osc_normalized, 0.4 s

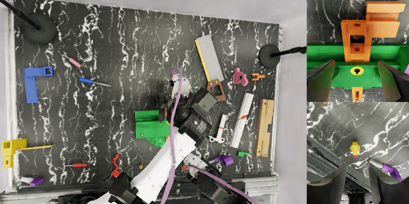R 155 -127 96, 16 13 -98, 76 -65 4, 36. L 381 -12 60, 18 0 -98, 5 -100 1, 71. Camera 458 179 723, -6 -18 -98, 2 -98 18

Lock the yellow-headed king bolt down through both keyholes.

[0.003, 0.004, 0.004, 0.004, -0.001, 0.003, 0.23, 0.000, 0.000, 0.000, 0.000, 0.000, 0.000, -0.57]
